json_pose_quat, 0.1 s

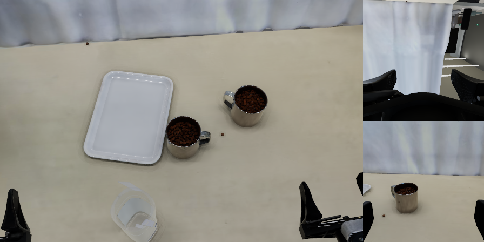R 186 -284 215, 99 8 -14, 8 -100 1, 100. L 187 311 251, 100 7 2, -7 100 -3, 100. Camera 6 -3 820, 47 -3 -88, -7 -100 0
{"right": {"position": [0.186, -0.284, 0.215], "rotation": [0.022, -0.754, -0.034, -0.655], "gripper": 0.100}, "left": {"position": [0.187, 0.311, 0.251], "rotation": [0.713, -0.034, 0.700, 0.014], "gripper": 0.100}}

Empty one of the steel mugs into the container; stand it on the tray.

{"right": {"position": [0.187, -0.280, 0.217], "rotation": [0.030, -0.754, -0.037, -0.655], "gripper": 0.059}, "left": {"position": [0.189, 0.310, 0.254], "rotation": [0.712, -0.029, 0.702, 0.015]}}
